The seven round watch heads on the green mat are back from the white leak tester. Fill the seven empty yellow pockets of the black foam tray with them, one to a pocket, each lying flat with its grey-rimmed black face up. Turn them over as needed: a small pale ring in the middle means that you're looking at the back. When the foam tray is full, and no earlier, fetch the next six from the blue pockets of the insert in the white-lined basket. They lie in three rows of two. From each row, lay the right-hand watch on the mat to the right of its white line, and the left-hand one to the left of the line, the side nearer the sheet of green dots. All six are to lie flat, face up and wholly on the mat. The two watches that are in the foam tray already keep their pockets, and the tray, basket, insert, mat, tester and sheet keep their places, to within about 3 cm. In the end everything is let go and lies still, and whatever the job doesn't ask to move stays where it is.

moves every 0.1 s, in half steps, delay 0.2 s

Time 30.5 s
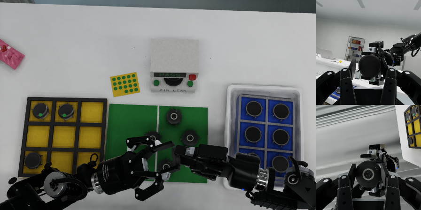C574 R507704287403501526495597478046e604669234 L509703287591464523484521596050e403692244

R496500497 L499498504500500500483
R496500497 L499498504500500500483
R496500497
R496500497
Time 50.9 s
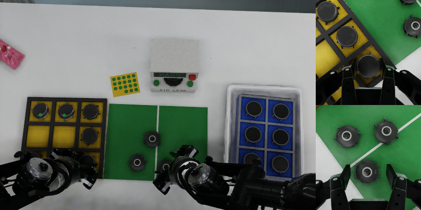C574 R502767290466591525563502577064e574677260 L448770293528590532421503561046e390671249

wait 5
R498512498
R498522500
R501526496
R500522498
R501516496
R500510498
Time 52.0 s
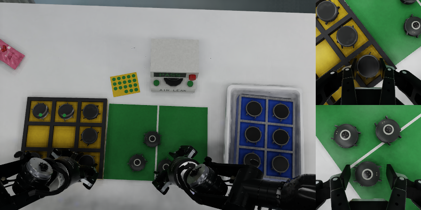C574 R502770290466591525564502577064e572678260 L448770293528590532421503561046e391671249

R500506498500500500464e493494507 L500500500500500500514e503492509
R500502498500500500464e495492507 L500500500500500500512e503492509
R500498502502498498477 L497498506502500500509
R500500500500498498483
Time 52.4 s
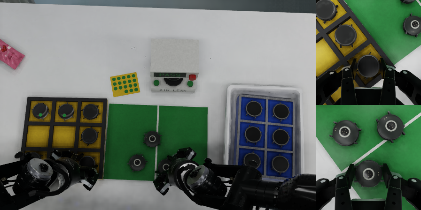C574 R502772289466591525564503577049e571679260 L448770292528590532421503561052e391671250

R500500498500500500483 L496502497
R500500500500500500483
R500478500495502505490 L502482498500500498500
R500454500492506511490 L504464499503502494500
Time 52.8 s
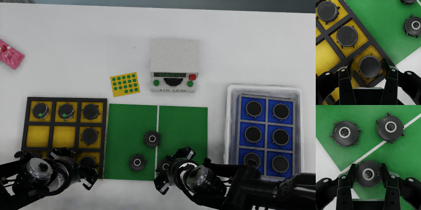C574 R502772290466591525563502577046e571678260 L448770293528590533421503561057e390670250

R506434503481514527490 L521442497512508478500
R510426500469520541490 L534430494519510463500
R519422507466526543490 L535428484519510459507
R517422505466526543490 L540428481520512457507
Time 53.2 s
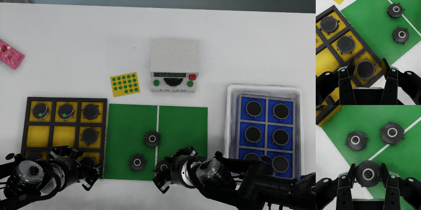C574 R500762288453587516566522572046e578674259 L453761293540584537424508565057e387666247

R514424502466524543490 L544428479520512457505
R516426501466524543490 L546430482520512457500
R516426501466524543490 L550432480520512457500
R516428501466524543490 L547434484522512457500
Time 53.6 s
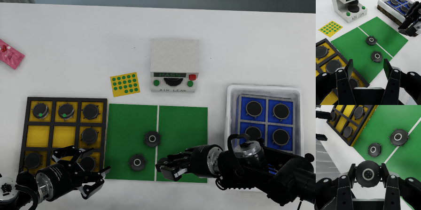C574 R501745288428569505562561549046e590669254 L464745290568559543436521574064e382661239

R514428500464524543490 L552434483520512455500
R512430500464524543490e524492476 L556434483520514455500
R510428500464524543490e523494475 L560434484520514455500
R508430499464524543490 L561434486520512455500
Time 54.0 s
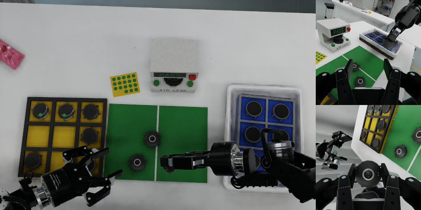C574 R503728287409542504542589520046e597667247 L475729288587525543451527583064e382664237

R502428498466524543490 L565436487520512455500
R501430496466522543490 L567438489520514455500
R492446497472516536490 L564446495519512459500
R486462500477514526490 L561454500517510462500e557578500
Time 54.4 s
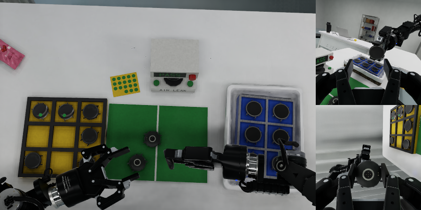C574 R503710287402509515507599487046e600668242 L490713285593485534471525592064e389677239

R488480498487508514490e498528477 L554466505510506477500e546562494
R495496495e500526478 L547482508502502490500
R499502496 L535486506
R496500497 L527488507
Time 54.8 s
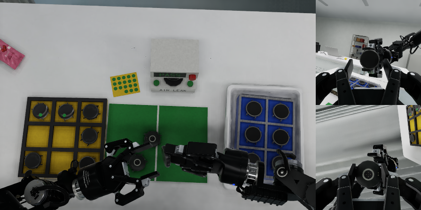C574 R502705288402500521495597478046e601671238 L499706287591467527479522595064e396688240

L514492502500500498464
L506494499500500498464e506510491
L502496498500500498476e504508490
R499502496 L502498500498500498483
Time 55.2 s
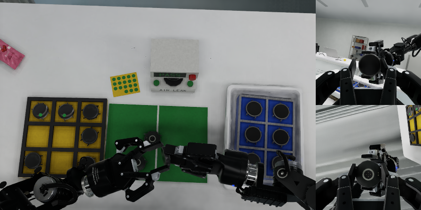C574 R502706288402499522494597477046e601672237 L504705287590467527480521596046e399690241

L502498500498500498483
L502498502498500498483
R498500498500498500519
R498500498500498500519
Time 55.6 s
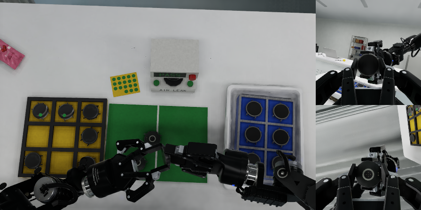C574 R502706288402499521494597477046e601672237 L504705287590466527480522596046e399690241

R500502500500500500514
R503502505
R504500503
R502500502
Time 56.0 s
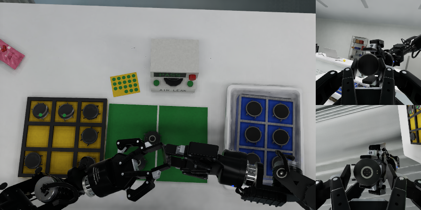C574 R501706287402499520494597477064e601673237 L504705288590466527480522595046e399691241

hold
R518506499505498497500 L479510494499498506490
R537512498510496492500 L457520491496496510490
R526542515524492476500e498504500 L425548497487492530490
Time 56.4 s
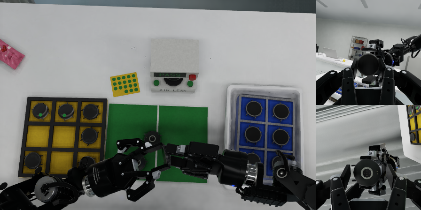C574 R502706287402499520495597478064e601673237 L503705287590466527480522595046e398689240

R505566527539486464500e482512521 L406570502478488547490
R488572532541484462500 L391582508474484556490e430408461
R482568533543484463500 L389584507472484558490e445408466
R478566533543484461500 L389584509474484558490
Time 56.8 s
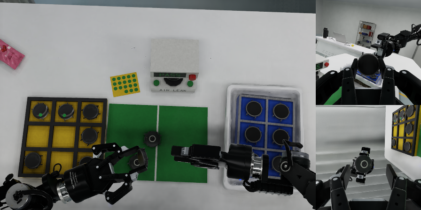C574 R505716290402516513516599499064e600673239 L488716288593492536467527591046e388679235

R476566532543482461500 L390582512474484558490
R474566532543482463500 L392582514474484556490
R474566532541482462500 L394580514474486556490
R473566530541482462500 L398580515474486556490
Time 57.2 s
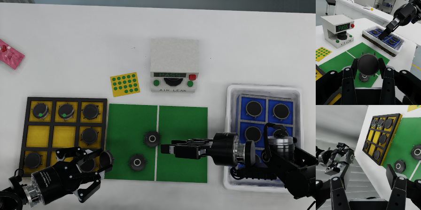C574 R502731296409541511542585533064e593674247 L465735290582538543445527579046e380663231

R472566532543482463500 L402578518476486555490
R473568528541482460500 L414574516479486549490
R473566528541482460500 L424568515480488543490
R471566525541482462500 L448560509482490535490
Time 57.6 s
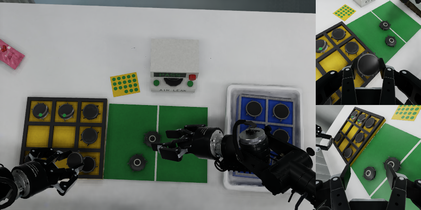C574 R498747303423562516557554561064e584676254 L442753292553575539428515568046e380658234

R472568524541482462500 L459554511487492530490
R475560516536484470500 L485544506493496515490
R478552510529486475500 L499536504
R487530504515494486500 L502524498
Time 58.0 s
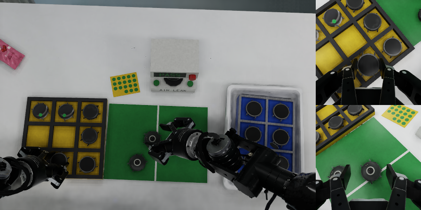C574 R494761309441575529559515580064e573679259 L430765293529590533421503561046e382664239

R490508498 L501516496
L500510498
L499508496
L499506496
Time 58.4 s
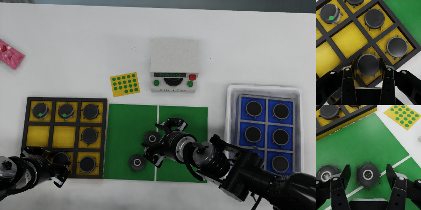C574 R492766310446577534556502583064e568681259 L430769294529590533421503561046e384667240

L499504496
L498502498
hold
hold
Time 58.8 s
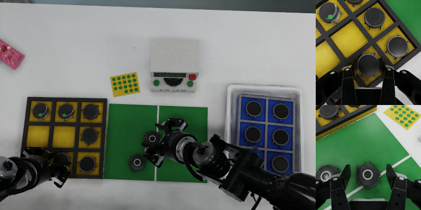C574 R492766310446577534556502583064e567682259 L430770294529590533421503561046e384667240

R500510500
R500522500
R498524498
R498520498
R498514498
R500510498
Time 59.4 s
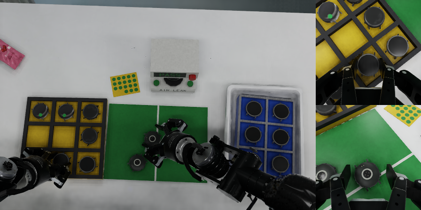C574 R492770310446577535556502583064e565683259 L430770293529590533421503561046e384667240

R498506498500500500464 L500500500500500502514
R500502500500500500464 L500500500500500502512
R500500500500498500477 L504500501500500500509
R500500500500500500483
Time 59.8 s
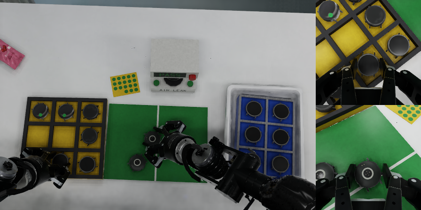C574 R492772310446577535556502583049e564684258 L429770293528590532421502561052e384667240

R500500500500500500483
R500500500498500500483
R500482498495502503490 L502486498
R500462500492504509490 L500472498500500498500
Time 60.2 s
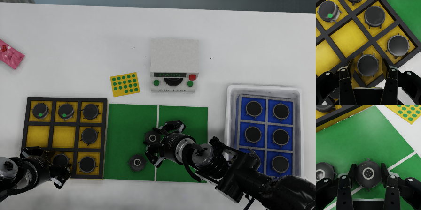C574 R492772310446577534556502583046e565684258 L430770293528590532421503561057e384667240

R507452497478514523490 L516458501507504485500
R514454492466522533490 L535452496513506474500
R518458489461524536490 L549454486514506468508
R519460483461522538490 L558456482514506464508
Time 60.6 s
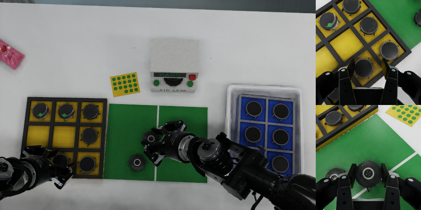C574 R491764308438574528560520578046e569682258 L434764293537586535423507563057e382664238

R520462481461522538490 L564460483515508462505
R521464481461524536490 L566462481515508462500
R520464481461524536490e535516463 L568464483515506460500
R520464477461522538490e531518459 L572464484515506460500
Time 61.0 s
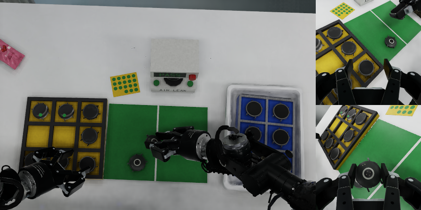C574 R494755304421559519559562552046e578683253 L451753291563565542432522570064e381663234

R521464475461524538490 L574466484515508462500
R520466477461524536490 L576466485515508460500
R518466477461522538490 L577468487515508460500
R519466475461522538490 L577468487515508460500
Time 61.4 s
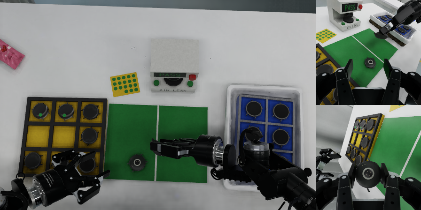C574 R497747300411542519546585526046e584685246 L465745289580541544442530576064e382669232

R519466475459524538490 L579468491515508460500
R517464474459522538490 L578470493515506460500
R515464474461522538490 L573472498514506464500
R512462476461522538490 L567476499512506468500
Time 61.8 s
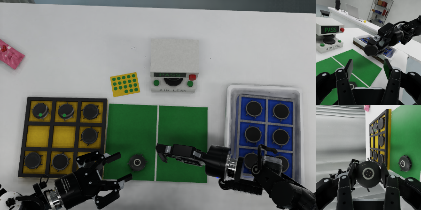C574 R500740295406522524521597492046e588688238 L482737287590511542457536583064e389682232

R504468478464520534490 L560480506511504471500
R494472485466520533490 L555484510508504475500
R495484491480512519490 L544490514504502487500
R497496493495502505490 L536494516
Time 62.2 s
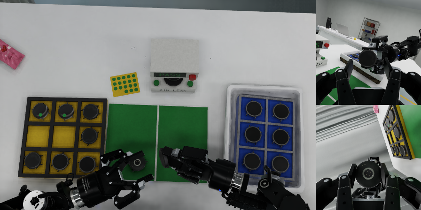C574 R501732290407503537487591461046e590691230 L497732287591484537470537588064e400694234

L524496512
L519498507
L511500504500500502464
Re497506491 L504500503500500500464
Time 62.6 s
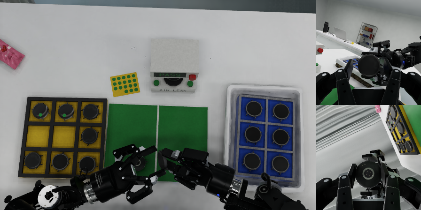C574 R501732289408502538485590459046e590691227 L502731289591482537471537588064e405697236

Re497506491 L500500500500500500476
L498502502500500500483
L498502502500500500483
L498502502500500502483
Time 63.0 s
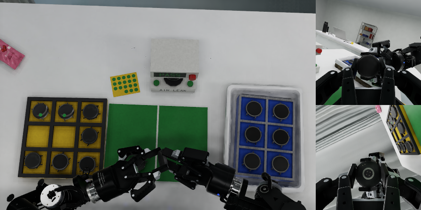C574 R501731290408502538485590459046e590692227 L503730290591482537471537588046e405697237

R500500500500500500519
R500500500500500500519
R500500500500500500515
hold
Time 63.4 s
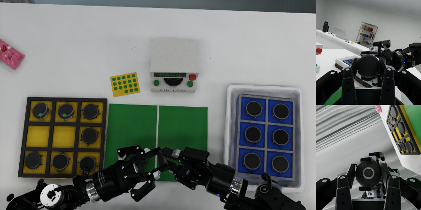C574 R501731290408502538485590459055e590692226 L503731290591483537471537588046e405697237

hold
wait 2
R515502493505498495500 L481504493500500502490
R531504485510494492500 L462508487499498506490
R519522493524486478500 L431524502490494525490
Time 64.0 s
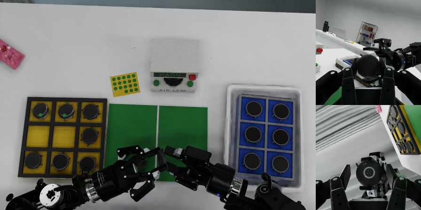C574 R501731289407502538485591460064e590692227 L502731290591483537471536588046e404696237

R496538501536480466500 L409536519483492542490
R478534508541478464500 L393542532481490552490
R472532507541478464500 L390542536481490553490
R472532509541476464500 L390542540481490553490
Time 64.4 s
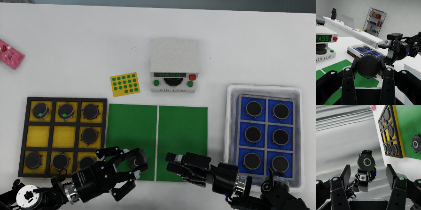C574 R502737288405515527511598483064e591690230 L484739292590512542456537582046e392685235

R472532509541476464500 L391542544481490553490
R472532511543476465500 L393542546481490553490
R470530509541476464500 L395540547481490553490
R468528509541476464500 L401540546481490552490
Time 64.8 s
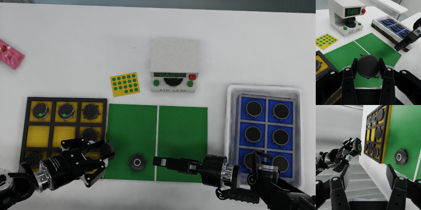C574 R496745289408535517538591517064e588688238 L461749300574552543437528573046e385671238

R468526507542476467500 L407540547481492550490
R468528507540474466500 L417540545484492544490
R468530507541474464500 L432536541487492538490
R468528509543476465500 L452538530488494532490
